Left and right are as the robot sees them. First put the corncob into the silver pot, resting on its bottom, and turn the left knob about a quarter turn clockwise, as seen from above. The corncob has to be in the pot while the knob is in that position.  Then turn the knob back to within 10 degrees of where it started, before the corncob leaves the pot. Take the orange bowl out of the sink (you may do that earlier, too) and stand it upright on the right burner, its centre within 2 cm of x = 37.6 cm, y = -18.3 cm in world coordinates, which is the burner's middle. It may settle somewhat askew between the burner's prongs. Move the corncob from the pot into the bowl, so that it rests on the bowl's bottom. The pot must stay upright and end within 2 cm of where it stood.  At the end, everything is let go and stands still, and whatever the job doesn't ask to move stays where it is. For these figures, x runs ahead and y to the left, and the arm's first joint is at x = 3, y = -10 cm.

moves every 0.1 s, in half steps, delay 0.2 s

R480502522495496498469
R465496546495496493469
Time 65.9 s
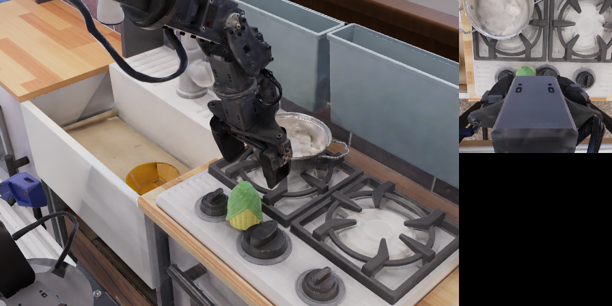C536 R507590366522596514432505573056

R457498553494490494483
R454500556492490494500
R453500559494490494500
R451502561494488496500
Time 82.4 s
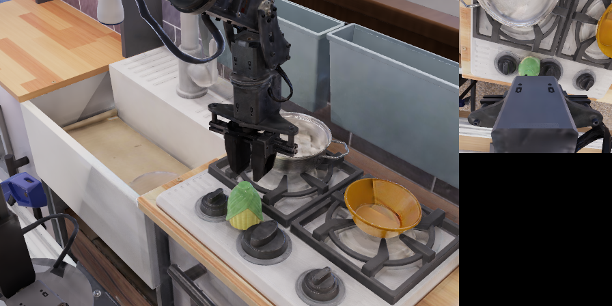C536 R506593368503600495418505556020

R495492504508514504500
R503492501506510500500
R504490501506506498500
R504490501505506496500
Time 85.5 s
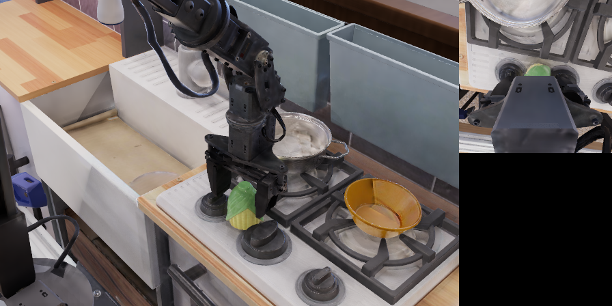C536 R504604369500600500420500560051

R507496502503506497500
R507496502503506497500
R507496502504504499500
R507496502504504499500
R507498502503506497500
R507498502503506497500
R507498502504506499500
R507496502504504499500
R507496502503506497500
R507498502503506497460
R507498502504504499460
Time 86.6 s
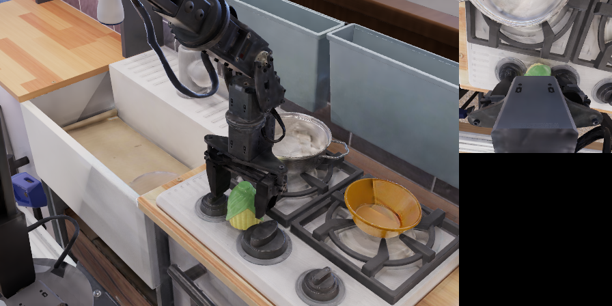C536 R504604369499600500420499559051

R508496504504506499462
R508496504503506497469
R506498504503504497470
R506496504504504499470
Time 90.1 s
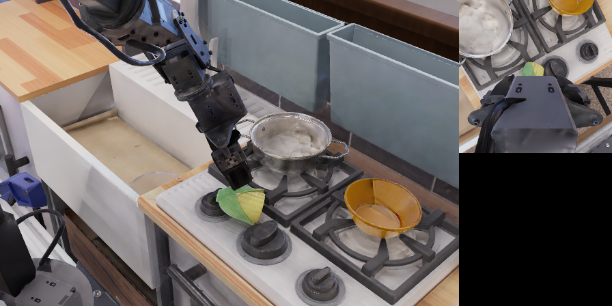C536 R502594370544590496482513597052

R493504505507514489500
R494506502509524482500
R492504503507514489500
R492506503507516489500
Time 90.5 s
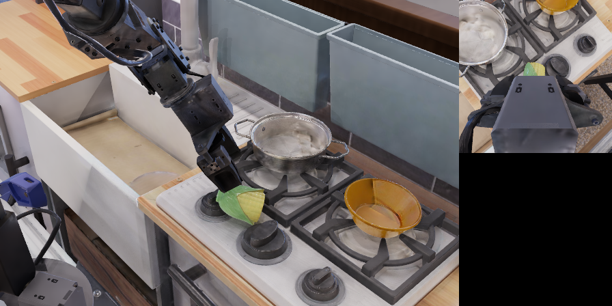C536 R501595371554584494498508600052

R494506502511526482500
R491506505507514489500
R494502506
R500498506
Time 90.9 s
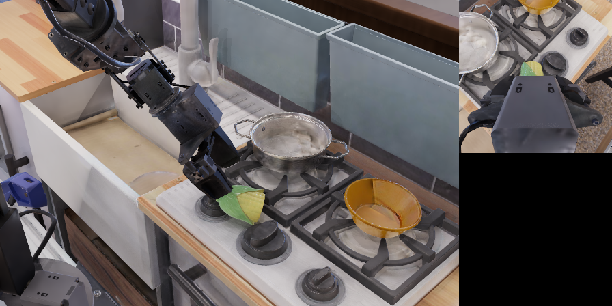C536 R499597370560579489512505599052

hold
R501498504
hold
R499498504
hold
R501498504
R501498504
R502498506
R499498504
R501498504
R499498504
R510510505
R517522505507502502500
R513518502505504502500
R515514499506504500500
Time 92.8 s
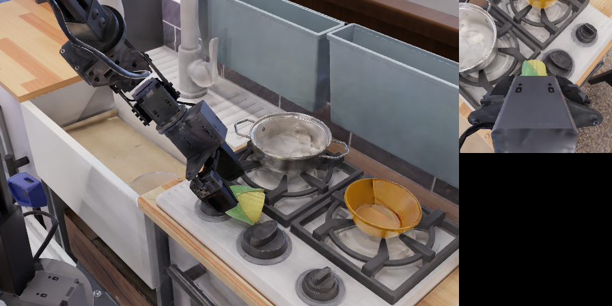C536 R502602371560579490511504599052

R509506501
R511510502504504501500
R513512502506504500500
R511508501506504500500
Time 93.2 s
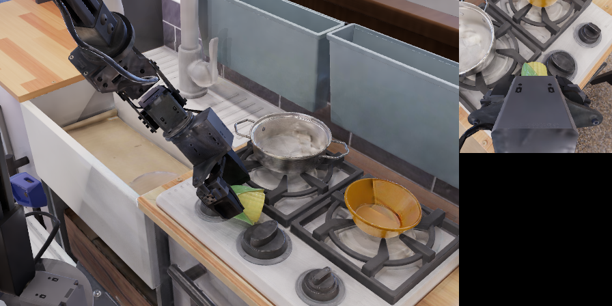C536 R503604371560579490511504599052

R507502502505504502500
R504500501
R505498502506504500500
R504498505506502500500
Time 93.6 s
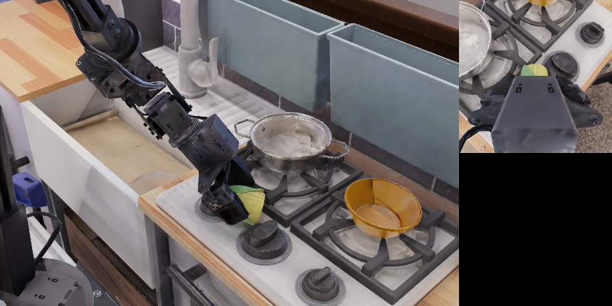C536 R504605370560579490512503599052

R503498503
R503500503
R503500503
R503498503
R504498505
R504498505
R504498505
R503498503
R503498503
R503498503504504501460
R503498503504504501460
R503498503504502501461
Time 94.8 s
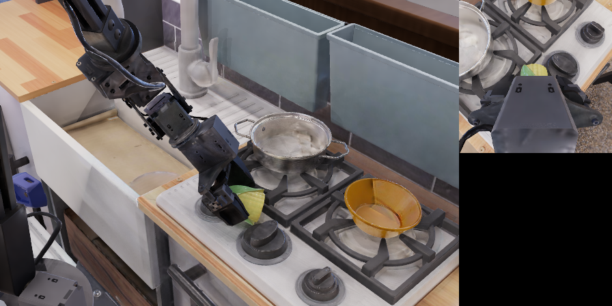C536 R504606370560580491512503599039

R503498503504502501466
R503498503504504501467
R503498503506504500467
R507484508506504500490
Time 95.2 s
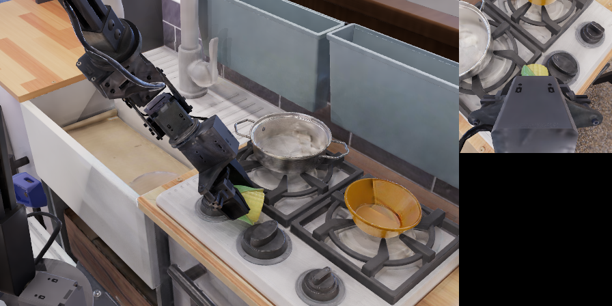C536 R504606370560580491512503599033

R508472512
R506458513508508506490
R506448511512510511490
R509446514517516518490
R511448513516522522490
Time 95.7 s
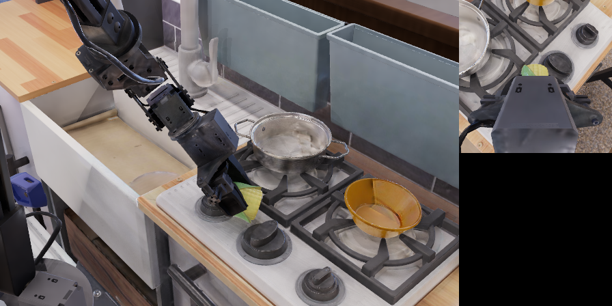C536 R503603370556582487511507599033

R516450516517526524490
R517452519517526526490
R520454521515524526490
R522452520515524524490
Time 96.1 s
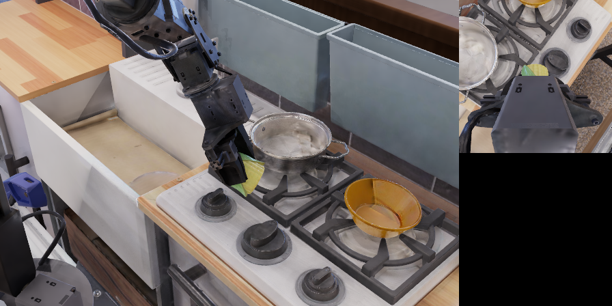C536 R503595372538591485523506597033

R517470513511518513490
R515484506509510501490
R508494504506504500490
R505494502504504499490
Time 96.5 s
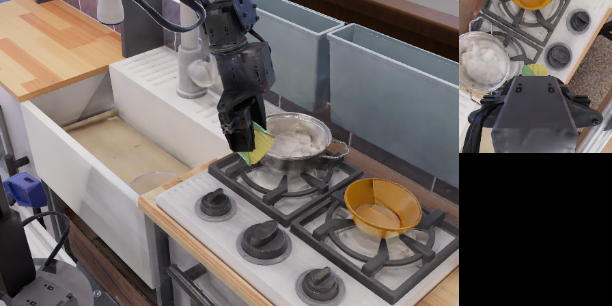C536 R506588375523597488533504594033

R506494504504504499490
R506494504506506498490
R508494504506506498490
R506494504506504498490
R506494504506504498490
R507494502
R506492504506504498490
R506494504506504498490
R506494504506504498490
R511494513513514508490
R516496522521526518490
R524496526524530521490
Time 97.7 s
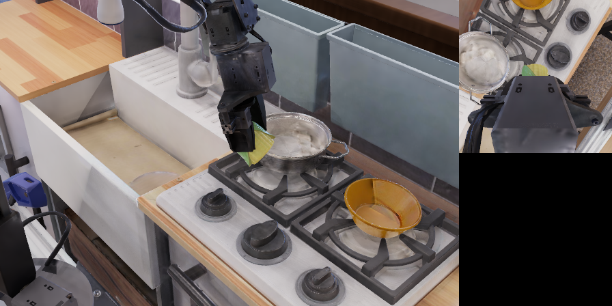C536 R505588375521597488534504594033

R525498523522528522490
R525498523522528520490
R527498522522530520490
R525496523522530522490
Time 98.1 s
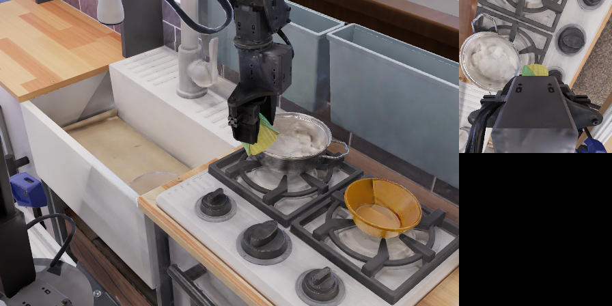C536 R507589380504600500549498587033

R525498523522530522490
R527498522522530522490
R527496522521528523490
R529496522520528521490
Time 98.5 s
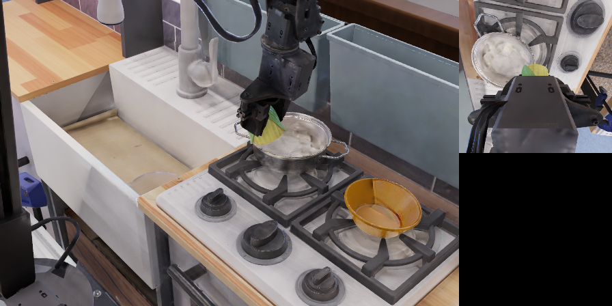C536 R510589386485597517567497575033

R527496522522530520490
R525498523522530522490
R526500521522528520490
R527508518515522514490
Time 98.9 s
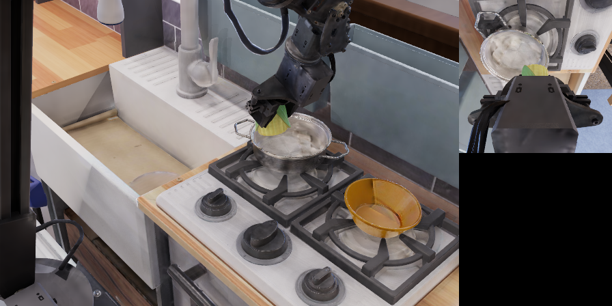C536 R512590390474591532578500563033

R526516514509516507490
R518524511505510502490
R517526505504506499490
R514522504501506497490
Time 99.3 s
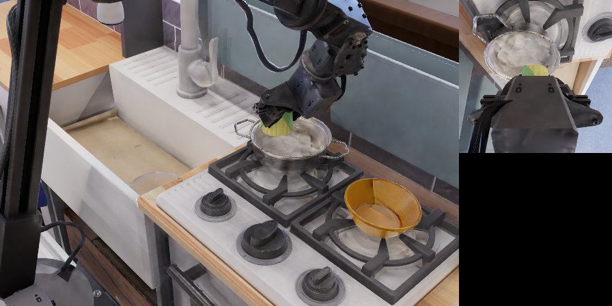C536 R514593394468585541583504555033

R513516502501506497490
R511512502502506499490
R511510502502506499490
R511510501503506497490
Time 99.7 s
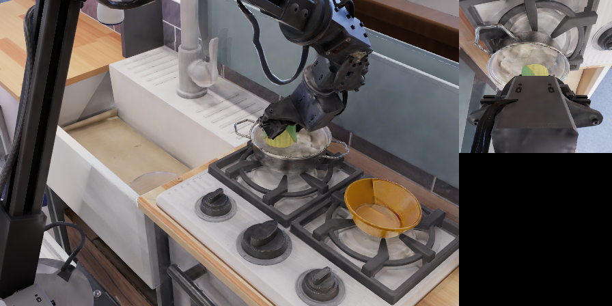C536 R515597395469585542583503555033

R511510501503506497490
R511510501501506497490
R511508501502506499490
R511500501502506499490
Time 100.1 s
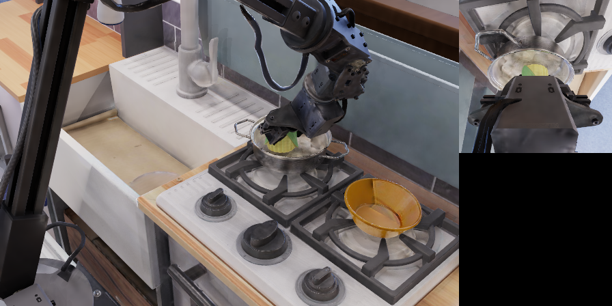C536 R516600395470585543583502555033

R511500501501506497490
R511498501501506497490
R510498499501506497490
R510500499501506497490
R510498499501506497490
R510500499
R510500499
R511498501
R510500499499506498490
R510500499
R511498501
R510500499
R511498501502506499514
R509500501502506499514
R510500499501506497511
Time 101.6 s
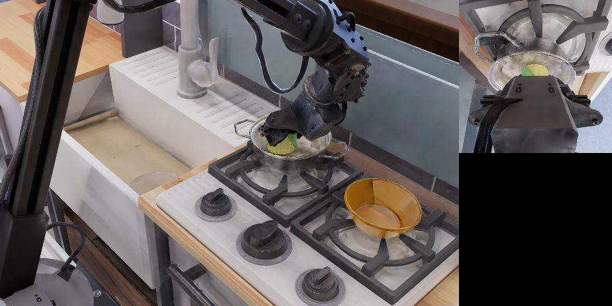C536 R516600396470585544583502555034

R512498498501506497500
R511496501
R511496501
R513496500501506497500
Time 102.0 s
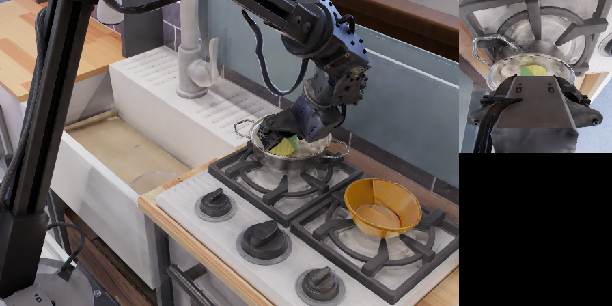C536 R515601395469585543584502555046

R515478495488502489500
R518460492476496479500
R516450490473492476500
R515438501476492472500
R513440500478492474500
R506446500481492477500
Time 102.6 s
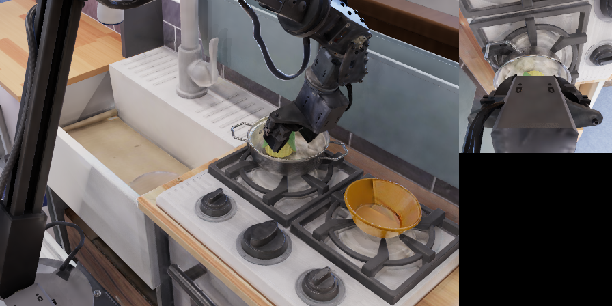C536 R518598391477594524582506557046

R501460497487492481500
R497470497493492486500
R492478494499480490500
R489484493504468492500
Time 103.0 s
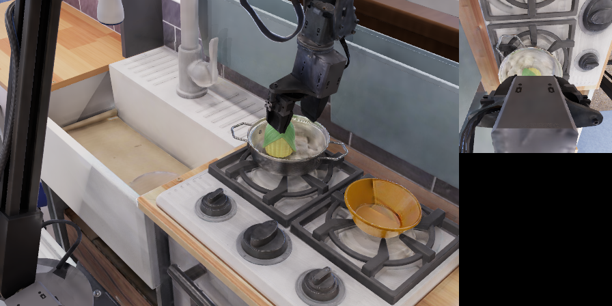C536 R518591389487599508577505564046

R489488493504464492500
R489494491504466492500
R487494492504464492500
R489494491504466492500
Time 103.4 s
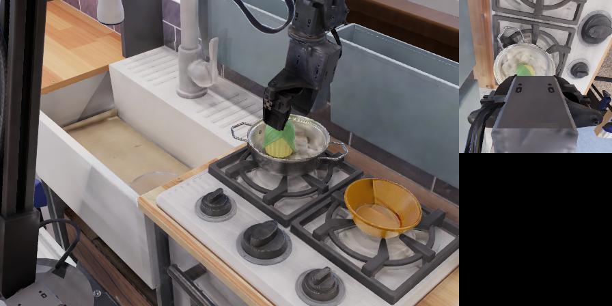C536 R516589388489599505560503580046

R489496493506466492500
R488494496506464492500
R489494493504464492500
R489496493504464492500
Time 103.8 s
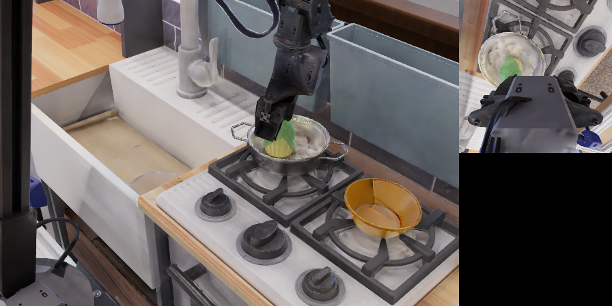C536 R512590385489599503535502593046

R490494495506466492500
R488494496506466492500
R488496496506464492500
R490494495506464492500
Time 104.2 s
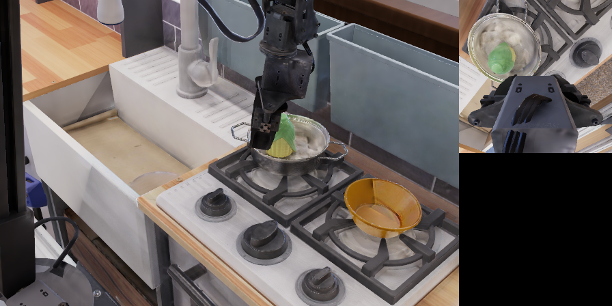C536 R509592383490600500508500600046

R488494496504464492500
R488496496504464492500
R489498493506464492500
R489496493506464492500
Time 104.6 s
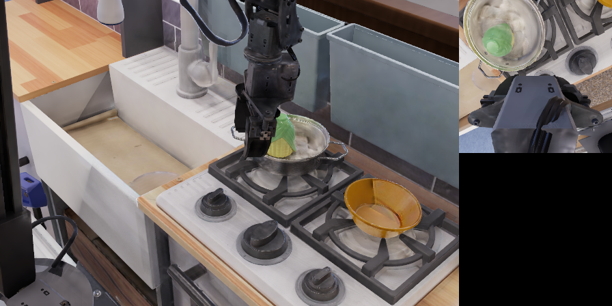C536 R505593381492600498479500598046

R487496494504466492500
R488496496506464494500
R488496496506464494500
R490496495504464492500
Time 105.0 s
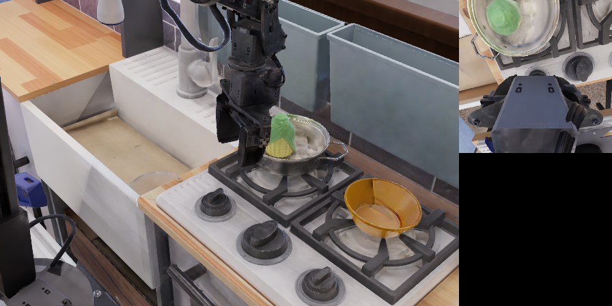C536 R502594378494600497452500588046

R490498497506464492500
R489500498506464494500
R487506494504472494500
R487512494504480494500
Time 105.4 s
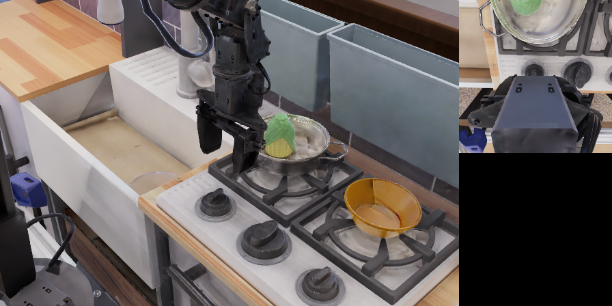C536 R498596376497600497427500568046

R491520499504490494500
R498524501505500496500
R501522502
R501516504
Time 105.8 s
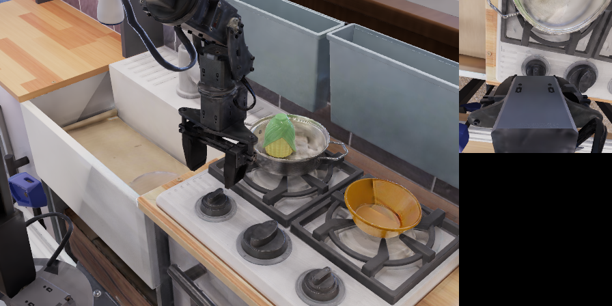C536 R496600375499600498420500561046

R501514504
R504512505
R504514505
R504512505
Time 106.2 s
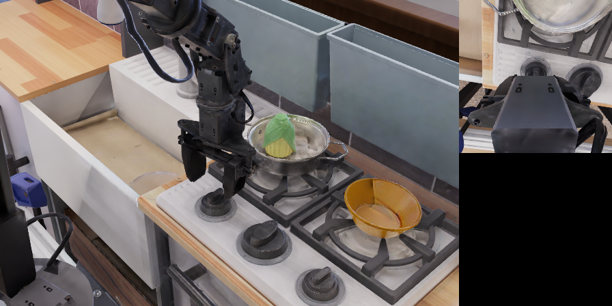C536 R496603375499600499420500561046

R504512505
R504508505
R504504505
R504500505
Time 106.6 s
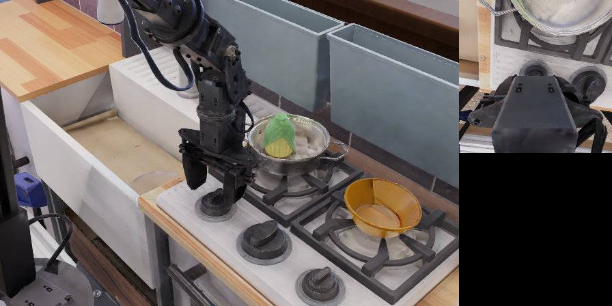C536 R496606375499600498420500561046

R505498507
R505498507
R504498505
R504496505
R504496505
R505496507
R504498505
R504498505
R505496507
R504498505
R505496507
R505496507503502497460
R505498507503502497460
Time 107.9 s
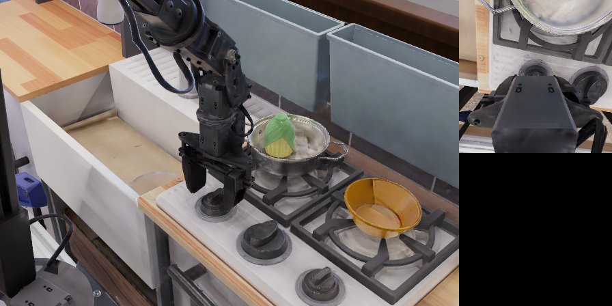C536 R496607375499600498420500561046

R504498505503502497468
R505496507503502497488
R503496508504502499493
R502496506504502499493
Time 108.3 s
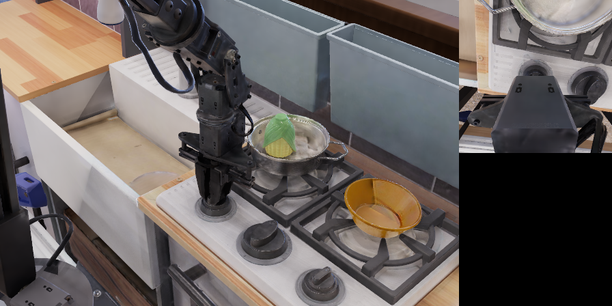C536 R496607374500600498420501561008

R505498507503502497493
R505498507503546497493
R505496507503592497492
R504496505502602495493
R505496507502602495493
R504498505502602495493
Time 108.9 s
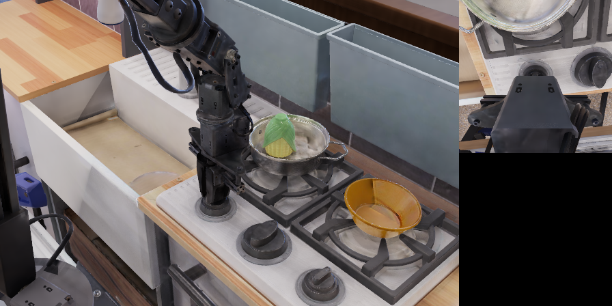C536 R496607375500600498453502588008

R506496504502602493493
R506496504501600496493
R506498504502600495493
R506498504502556495493
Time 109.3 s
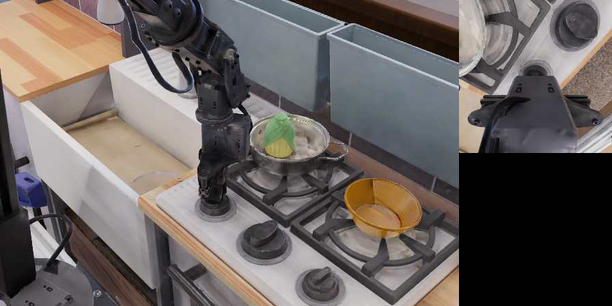C536 R496607375500600497530502595008

R504496505501512497493
R504496505
R506496504
R506496504
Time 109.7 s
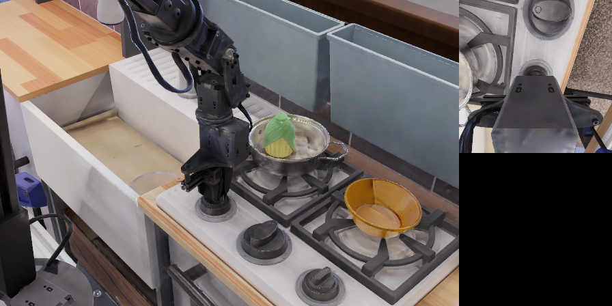C536 R496607375500600497561502580008

R504498505
R506498504
R506496504
R503498503
R505498502
R506496504
R506496504
R505498502
R505498502503456497493
R506496504504410499493
R504496505502400499493
R506496504504402499493
R504496505504402501493
R506496504504402501492
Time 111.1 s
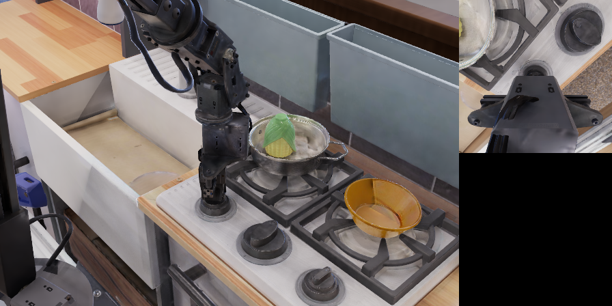C536 R496607375500600497500503600008

R506498504504404501493
R506498504504404501493
R506496504504448499493
R504496505504496499493
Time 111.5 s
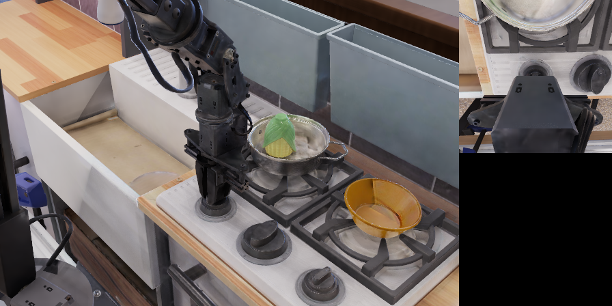C536 R496607374500600498421502561008

R505496507
R505496507
R504496505
R506498504
R504498505
R505496507
R506498504
R504496505
R504496505
R504498505
R506498504
R506496506
R506488506503498497540
R506480506503498497540
R507464508506502498531
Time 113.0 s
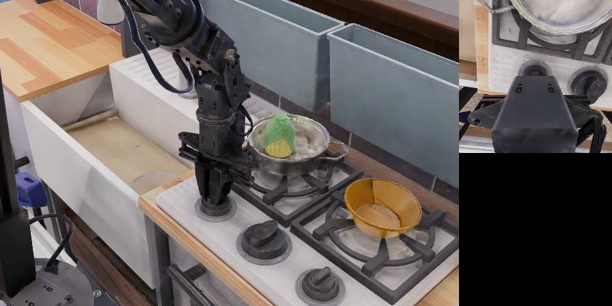C536 R496607374500600498420501560012

R507454508506502498512
R512440511507504495500
R518430515507504495500
R525438523509504495500
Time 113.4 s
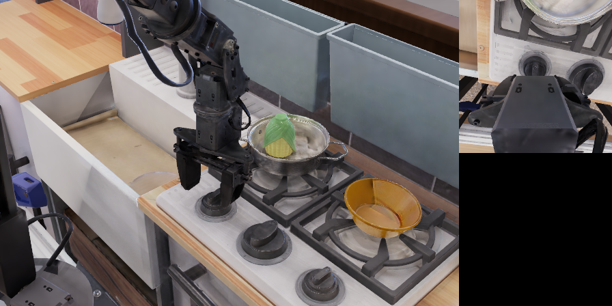C536 R495603373497600494419501558048

R531450527508504493500
R545464537507504495500
R557472548505504496500
R543484534503506497500
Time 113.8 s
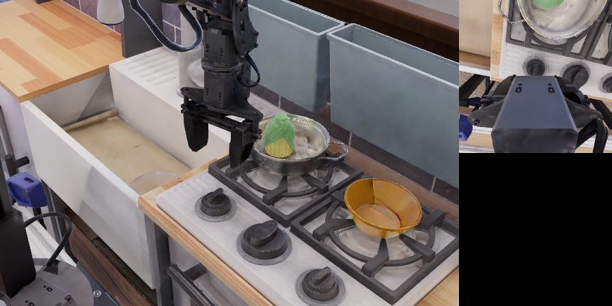C536 R498592378499600497418501558048

R540492531504506499500
R546490535503506497500
R548490534503506497500
R539492527
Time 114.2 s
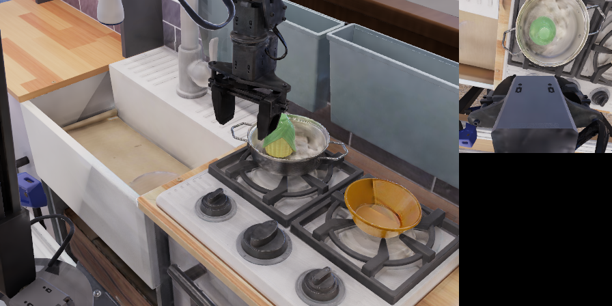C536 R506589385499600498419501558048

R533492522
R529494517
R528492514503504497500
R524492513
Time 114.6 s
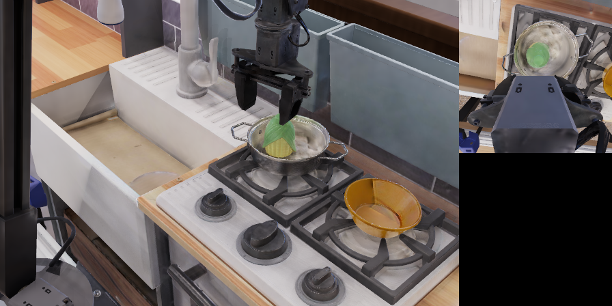C536 R511589391499600498419501559048

R523494511
R520494510
R524492509503504497500
R520492510503504497500
